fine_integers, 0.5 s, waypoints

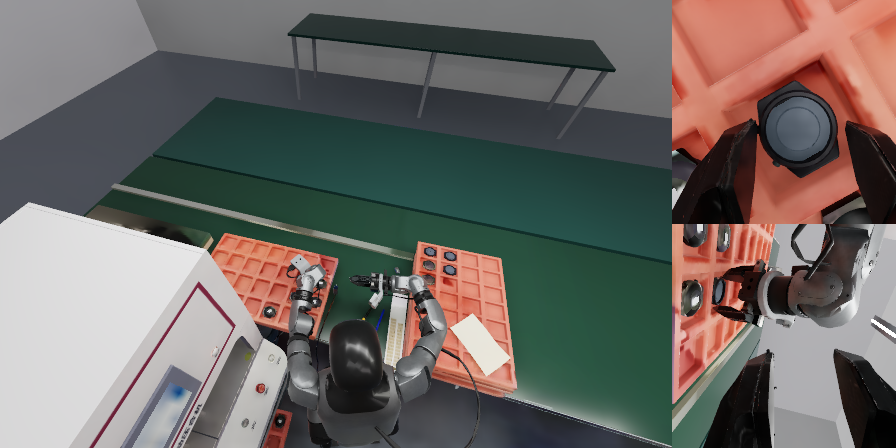R 344 -27 193, 22 97 -10, -22 15 96, 33. L 428 161 70, 37 34 -86, 67 -74 -1, 49. Camera -128 67 1104, 63 -4 -78, -6 -100 0
34397,-2744,19258,-286,21246,18691,3312,42807,16082,7041,-26689,-10183,-7231,4910

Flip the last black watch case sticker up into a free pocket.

34396,-2738,19258,-302,21244,18703,3402,42916,16054,7624,-26699,-10198,-7257,3340
